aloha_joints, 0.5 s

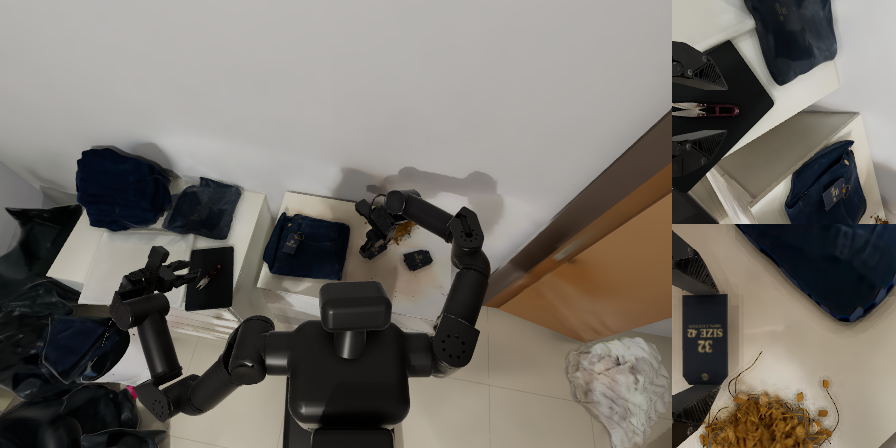R joints -91 -28 101 -75 -130 71 -38, 449 -120 21, 0 0 -100, 58 -81 0, 92. L joints 24 40 52 -109 0 37 -83, 327 541 105, 55 -37 -75, -57 -82 -1, 46. Camera -135 33 1322, 47 0 -88, 1 -100 1
[0.426, 0.704, 0.913, -1.903, 0.005, 0.645, -1.453, 0.44, -1.589, -0.485, 1.756, -1.315, -2.270, 1.243, -0.666, 0.89]

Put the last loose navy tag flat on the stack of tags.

[0.426, 0.704, 0.913, -1.903, 0.005, 0.645, -1.453, 0.44, -1.606, -0.551, 1.756, -1.362, -2.290, 1.249, -0.684, 0.79]
